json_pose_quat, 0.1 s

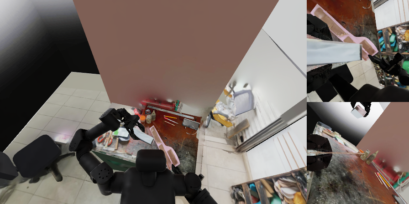R 163 -177 69, 80 58 -16, 27 -58 -77, 2. L 317 69 241, -30 -56 -77, -89 46 1, 58. Camera -108 -12 1156, 64 0 -77, 3 -100 2
{"right": {"position": [0.163, -0.177, 0.069], "rotation": [0.446, -0.756, 0.101, -0.468], "gripper": 0.002}, "left": {"position": [0.317, 0.069, 0.241], "rotation": [0.293, 0.487, -0.804, 0.174], "gripper": 0.058}}

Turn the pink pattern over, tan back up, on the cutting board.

{"right": {"position": [0.171, -0.184, 0.074], "rotation": [0.396, -0.769, 0.042, -0.500], "gripper": 0.000}, "left": {"gripper": 0.017}}
